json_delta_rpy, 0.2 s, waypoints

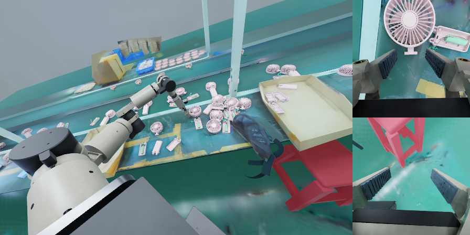R 504 -443 -144, 52 -3 -85, -4 -100 1, 76. L 671 480 44, 22 -16 -96, -55 -83 1, 55. Base. Head 41 52. Camera 247 33 642, 41 58 -70, 61 -75 -26

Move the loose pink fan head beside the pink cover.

{"right": {"position": {"x": 0.3, "y": -0.1, "z": 0.2}}, "left": {"position": {"x": 0.1, "y": 0.5, "z": -10.3}, "grip": 0.71}, "head": {"pan": -0.4, "tilt": -0.2}}
